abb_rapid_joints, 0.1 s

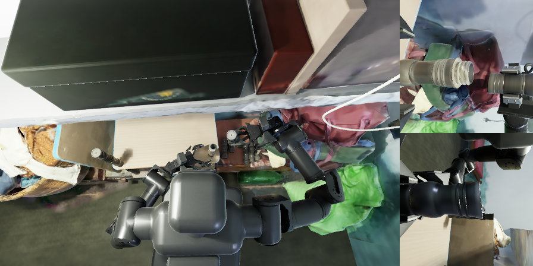R joints -15 -64 26 -110 -54 2 77, 335 -159 212, -26 95 -20, 96 26 1, 37. L joints 21 26 -26 -130 9 17 -29, 313 -49 74, 42 -90 -14, -90 -43 1, 82. Camera 63 -17 1113, 33 1 -94, -2 -100 -1
T_ROB_R: MoveAbsJ [-15.3,-64.4,26.3,-109.7,-54.3,2.4,76.7], vmax, fine, tool0;
T_ROB_R: g_MoveTo 36.9;
T_ROB_L: MoveAbsJ [20.8,26.4,-26.4,-129.6,9.4,17.2,-29.3], vmax, fine, tool0;
T_ROB_L: g_MoveTo 82.1;

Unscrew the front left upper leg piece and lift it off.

T_ROB_R: MoveAbsJ [-1.7,-80.8,20.4,-115.3,-59.3,-4.6,64.1], vmax, fine, tool0;
T_ROB_R: g_MoveTo 0.0;
T_ROB_L: MoveAbsJ [30.4,32.1,-18.5,-135.0,12.4,12.7,-28.8], vmax, fine, tool0;
T_ROB_L: g_MoveTo 83.7;
